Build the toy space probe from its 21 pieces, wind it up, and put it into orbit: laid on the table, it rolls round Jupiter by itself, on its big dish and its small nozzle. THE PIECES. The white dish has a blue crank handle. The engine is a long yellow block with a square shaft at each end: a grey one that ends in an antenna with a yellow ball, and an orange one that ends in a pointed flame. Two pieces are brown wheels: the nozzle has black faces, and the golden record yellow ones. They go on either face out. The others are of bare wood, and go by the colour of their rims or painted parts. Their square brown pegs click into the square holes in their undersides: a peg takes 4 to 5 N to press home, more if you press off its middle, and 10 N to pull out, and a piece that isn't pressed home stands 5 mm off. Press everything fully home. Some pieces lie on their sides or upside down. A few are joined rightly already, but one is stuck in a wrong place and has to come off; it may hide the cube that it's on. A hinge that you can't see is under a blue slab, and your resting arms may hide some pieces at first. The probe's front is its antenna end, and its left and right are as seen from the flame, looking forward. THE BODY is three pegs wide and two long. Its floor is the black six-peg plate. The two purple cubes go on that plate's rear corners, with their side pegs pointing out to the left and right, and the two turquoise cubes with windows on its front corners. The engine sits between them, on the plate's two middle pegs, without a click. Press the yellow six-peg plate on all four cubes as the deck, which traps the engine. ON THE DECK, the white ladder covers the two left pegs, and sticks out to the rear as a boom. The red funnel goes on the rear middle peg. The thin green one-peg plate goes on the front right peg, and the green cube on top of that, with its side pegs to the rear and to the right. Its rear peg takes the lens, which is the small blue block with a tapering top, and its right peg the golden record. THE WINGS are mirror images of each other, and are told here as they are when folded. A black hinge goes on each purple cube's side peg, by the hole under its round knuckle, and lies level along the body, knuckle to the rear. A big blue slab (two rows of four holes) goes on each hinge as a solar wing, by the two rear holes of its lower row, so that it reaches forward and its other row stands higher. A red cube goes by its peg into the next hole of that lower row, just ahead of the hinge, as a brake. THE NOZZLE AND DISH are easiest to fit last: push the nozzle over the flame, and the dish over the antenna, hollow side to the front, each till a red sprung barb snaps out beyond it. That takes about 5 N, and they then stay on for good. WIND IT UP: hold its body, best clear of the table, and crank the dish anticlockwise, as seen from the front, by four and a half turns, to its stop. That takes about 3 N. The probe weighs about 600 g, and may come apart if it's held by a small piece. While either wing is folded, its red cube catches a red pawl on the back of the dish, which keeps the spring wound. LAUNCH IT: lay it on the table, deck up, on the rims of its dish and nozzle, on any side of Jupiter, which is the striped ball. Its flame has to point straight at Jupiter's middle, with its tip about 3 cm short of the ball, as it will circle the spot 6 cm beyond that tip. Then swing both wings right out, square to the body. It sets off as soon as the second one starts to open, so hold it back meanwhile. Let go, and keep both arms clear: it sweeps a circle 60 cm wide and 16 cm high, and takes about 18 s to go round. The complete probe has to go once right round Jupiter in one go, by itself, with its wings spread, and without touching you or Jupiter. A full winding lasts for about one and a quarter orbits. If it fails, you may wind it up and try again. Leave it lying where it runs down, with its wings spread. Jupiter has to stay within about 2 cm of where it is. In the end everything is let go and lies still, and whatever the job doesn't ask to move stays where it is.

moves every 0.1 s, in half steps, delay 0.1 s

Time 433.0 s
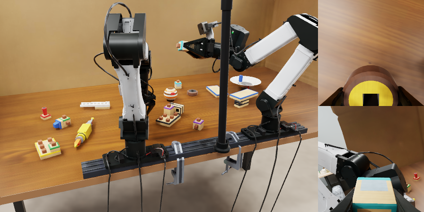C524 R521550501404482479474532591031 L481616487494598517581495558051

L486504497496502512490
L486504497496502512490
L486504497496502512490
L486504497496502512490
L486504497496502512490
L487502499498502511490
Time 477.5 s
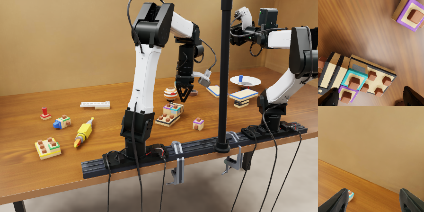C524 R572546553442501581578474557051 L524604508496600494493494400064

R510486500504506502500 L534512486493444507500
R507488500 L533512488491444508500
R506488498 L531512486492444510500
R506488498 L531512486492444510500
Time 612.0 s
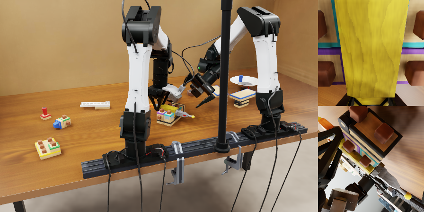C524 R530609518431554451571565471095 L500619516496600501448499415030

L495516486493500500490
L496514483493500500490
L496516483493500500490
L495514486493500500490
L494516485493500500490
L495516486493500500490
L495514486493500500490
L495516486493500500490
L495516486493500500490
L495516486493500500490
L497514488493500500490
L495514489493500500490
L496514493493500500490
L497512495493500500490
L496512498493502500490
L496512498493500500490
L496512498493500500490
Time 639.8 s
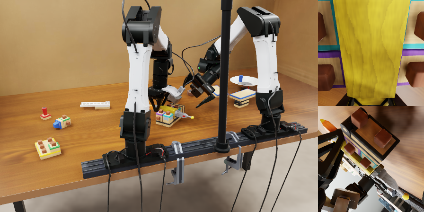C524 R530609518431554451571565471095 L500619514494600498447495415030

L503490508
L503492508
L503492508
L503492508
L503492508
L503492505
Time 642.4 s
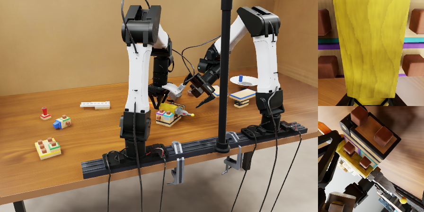C524 R530609518431554451571565471095 L500616515495600501447498415030

L499494491
L499494491500502500490
L499494491
L498498489
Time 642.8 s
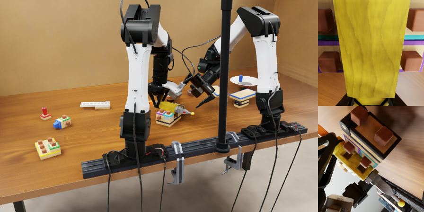C524 R530609518431554451571565471095 L500614515495600502447499415030

L497504488
L497510488495500503490
L495514486495500503490
L495514486495500503490
L493516486493500504490
L493516486493500504490
L493516486493500504490
L493516486493500504490
L493516486495500503490
L494516485495500503490
L494516485493500504490
L493516483492500503490
L494516485493500504490
L493516486495500503490
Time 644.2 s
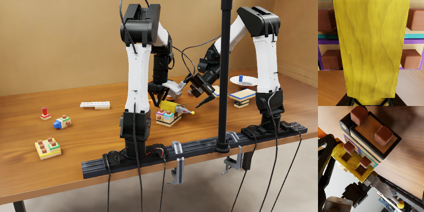C524 R530609518431554451571565471095 L500614515495600503447500415030

L493516486495500503490
L492516484493500504490
L493516483492500503490
L493516486492500503490
L493514486495500503490
L494512487494500502490
L494506487
L498500489496500501490
L497492492
L498486494499500498490
L501484497
L502482499
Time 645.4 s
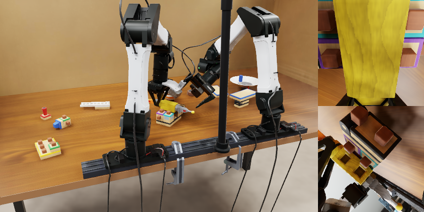C524 R530609518431554451571565471095 L500613515495600502446499416030

L502486499501500497490
L502492496
L501496494
L501500494
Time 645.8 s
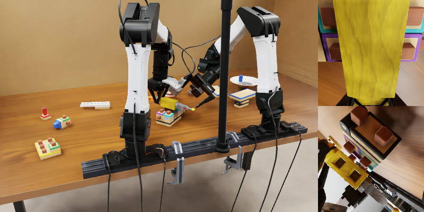C524 R530609518431554451571565471095 L500610515495600504447501416030

L501500494
L501500494
L501500494
L500502493
L500502493
L501502494
L501502494
L501502494
L501502494
L501502494
L499502496
L499502496
L499502496
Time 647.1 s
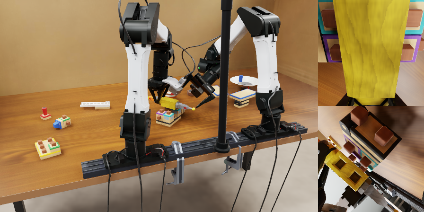C524 R530609518431554451571565471095 L501610515496600504446501416030

L498502497
L497496495502498499490
L497490495502496499490
L494476492505488497490
L489466488507482493490
R499496503503500501460 L485450486510472490490
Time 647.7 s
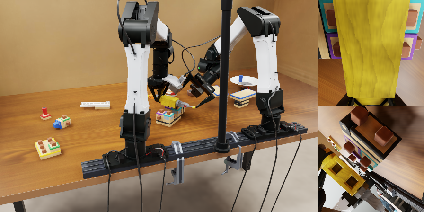C524 R530609518431554451571565471095 L501608515497600505447503415030

R498494504504500502460 L484444480512464489490
R494486509512496507473 L480448477510454486490
R490480514518494509491 L478454479509450484490
R483468521529490514495 L477466477503446483490
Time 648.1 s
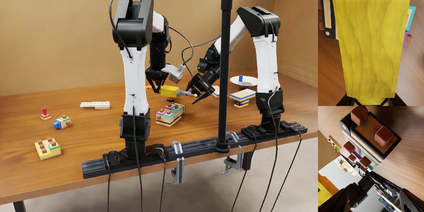C524 R530609518431554451571565472050 L499596512502599515462514409030

R479456529538488520500 L479474476502446484490
R475446534547484523500 L480480475499444484490
R474446532551482526500 L480482475498444482490
R474450530556480525500 L480488475495444482490
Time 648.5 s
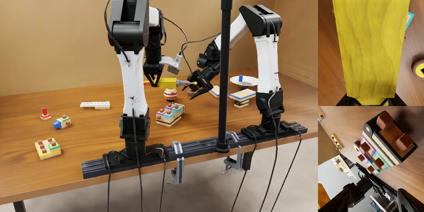C524 R528604522429554456566574484047 L496589509506598520487520403030

R475452524555480523500 L481492476494444480490
R475454520555478523500 L484494477492444481490
R475454520555478523500 L484496477490444482490
R475456517553478522500 L484498477490442482490
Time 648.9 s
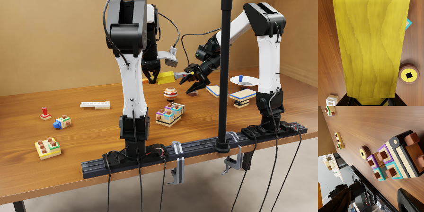C524 R526600525426555461558581504047 L494585506509597521510520403030

R475456517555478521500 L485498478490442482490
R477458516556478522500 L487500480489444481490
R477458516556478522500 L487502480489444481490
R478458515555478521500 L488504482488444482490
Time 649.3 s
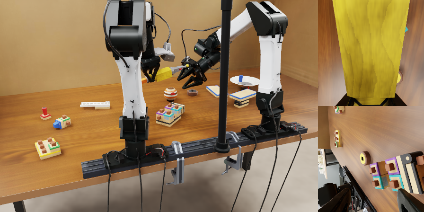C524 R522595527424556468547583532047 L492582502512597521540515409030

R477460513555478521500 L488504482487444480490
R477460513557478519500 L489506483485444481490
R476458511557478519500 L489506483485444481490
R478458510557478519500 L490508485485446481490
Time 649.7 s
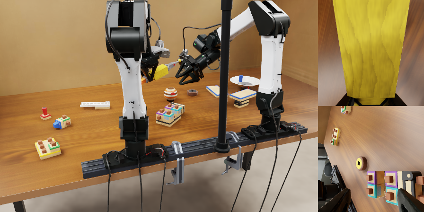C524 R520592529421555473535576554047 L490581499515597519562506422030

R478460510557478519500 L491506487483444482490
R480460509556478518500 L491510487480446482490
R478462507556478518500 L490510490480446482490
R478462507557478517500 L489512495482446484490
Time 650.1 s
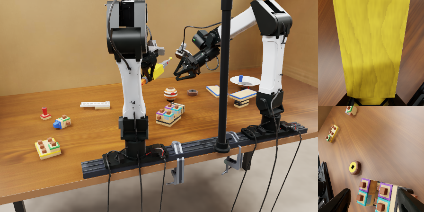C524 R517589531419554477524565572047 L489581496518597517578496438030

R479460505557478517500 L492516498480446485490
R481462504556480518500 L491522501477448484490
R481462504553482517500 L492526503474452486490
R488472501541486511500 L492526503478462489490
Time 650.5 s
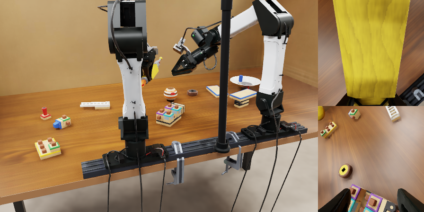C524 R514586532417552482510547588047 L488581495521596516590486459030

R491480497534488508500 L492524506479468490490
R491482497534488508500 L490524507480470492490
R489480495534488508500 L491528508478472493490
R493484493529490507500 L492524510483476492490
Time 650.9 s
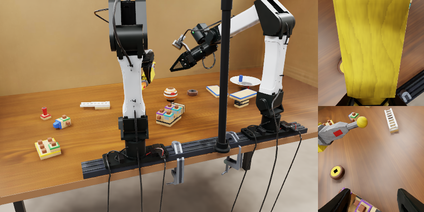C524 R512582533415550486501529596047 L488584495524597509595478478030

R496490493519494504500 L493516507488484496490
R498494494513496501500 L493512507493490497490
R498494494510498500500 L495510506494492499490
R498494494507498500500 L495510506494494499490
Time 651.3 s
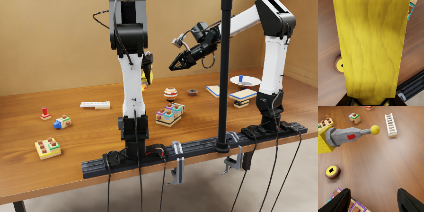C524 R512581533414549487497521598047 L487585496526596507596476484030

R497494492506498501500 L493510504494494499490
R497494492506500501500 L493510507494496499490
R497494492 L492510506494496499490
R499494491 L492510506494496499490
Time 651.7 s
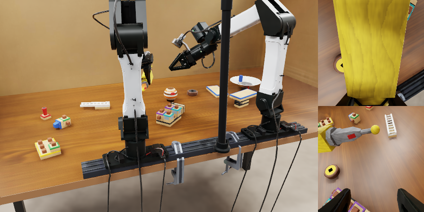C524 R512581533414549487497521598047 L488585496526596507596476485030

R499494491 L492508506494496499490
R499494491 L495508506494496499490
R500494493 L493510507496496498490
R498494494 L493510507497496499490
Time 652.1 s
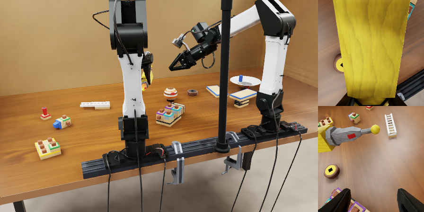C524 R512581533414549487497520598047 L488585495526596506596475485030

R497494492 L492510506496496501490
R498494494 L493510504494496499490
R494486492519494504500 L490520510489488498490
R488478489534488508500 L486528515483482497490
R486474490547484512500 L486530515482482495490
R486474490551484511500 L489524512486484497490
R490480492551484511500 L492514510492488498490
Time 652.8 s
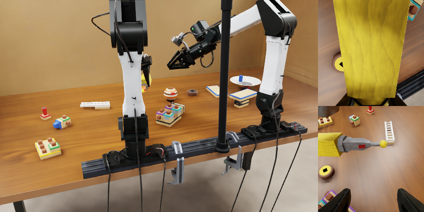C524 R510579533413547489492509599047 L487588496527596502596473491030

R488480493551484511500 L492510510494492499490
R488482493551484511500 L492510510496494498490
R489480491553484510500 L493510507496496498490
R489480491553486510500 L493510507496496498490
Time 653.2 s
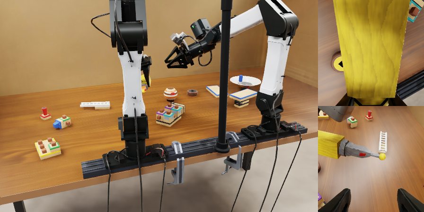C524 R508576533410543493484484597047 L487588496527596501596473494030

R489480491553486510500 L493510507496496501490
R490482490553486510500 L493510507496494501490
R490484490553488510500 L491510508496496501490
R490484490553488510500 L491510508
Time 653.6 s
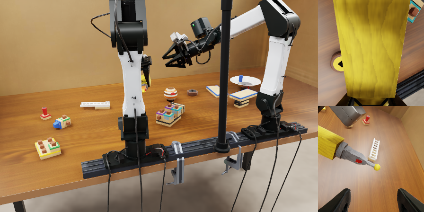C524 R506573533408538496478456587047 L487588496528596501596472494030

R490484490554488509500 L491510508
R492486488553488507500 L492512506496496501490
R492486488554490509500 L492512506496496501490
R492486488554490509500 L493510504
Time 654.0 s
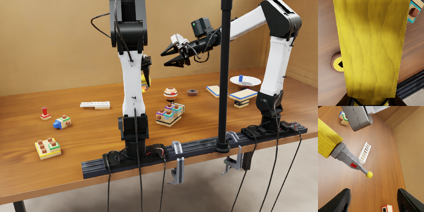C524 R504571532406534498475434571047 L487588497528596501596472495030

R494490487553492507500 L492508503
R494492487553492507500 L492508503
R494494487553492507500 L493508504
R495500486553492507500 L493508504
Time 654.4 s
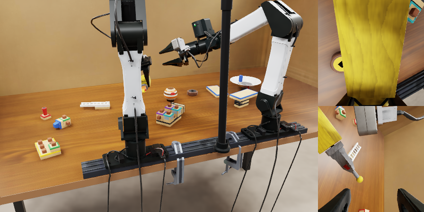C524 R502570530404529501475417549047 L487588497528596501596472495030

R495504486553492507500 L493508504
R498516482554492505500 L493508504
R499526481553494503500 L493508504
R499540481550494500500 L492506503
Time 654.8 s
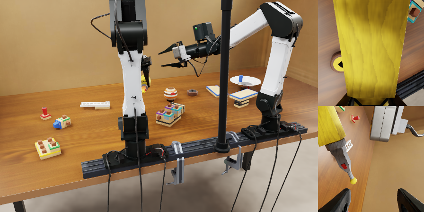C524 R502571529403524502477406524047 L487589497528596500596472495030

R498542482542496498500 L494504502
R497538488532498497500 L496502501
R494538492524500496500
R491540494517500493500
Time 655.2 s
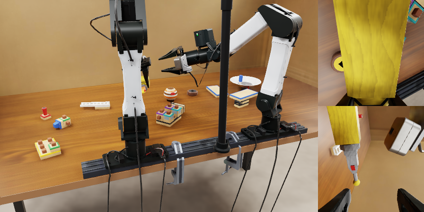C524 R502575526402522502478402503047 L486589497528596500596472496030

R491540494513500494500
R491536494511502495500
R493528497507502496500
R491526497504502495500
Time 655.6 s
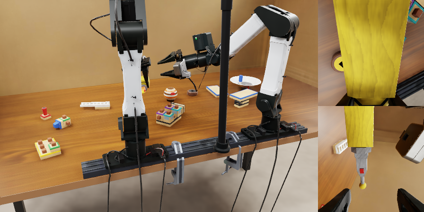C524 R501579525403523503477403496047 L486589497528596500596472497030

R487524499
R486522497
R487518499
R488512501
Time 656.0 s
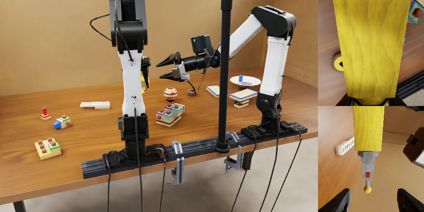C524 R499582524403524502476403495047 L486589497528596500596472497030

R491510501
R491506501
R493504500
R493504500
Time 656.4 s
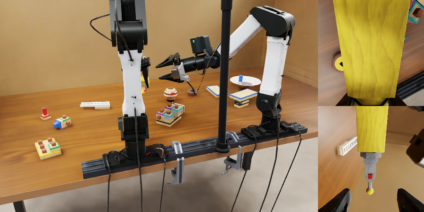C524 R499583524403525502475403495047 L486589497528596500596472497030

R494504502
R494504502
R494504502
R494504502
R494504502
R494504502
R496502501
hold
